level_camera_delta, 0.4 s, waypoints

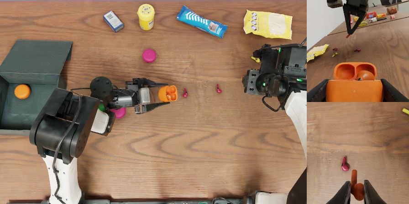R 285 779 341, -20 85 49, 98 22 1, 14. L 37 779 294, 99 0 10, 10 25 -96, 49. Camera 906, 1 94 33, 100 -1 0

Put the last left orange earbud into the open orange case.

R393453486465456517495 L499500502500499500489
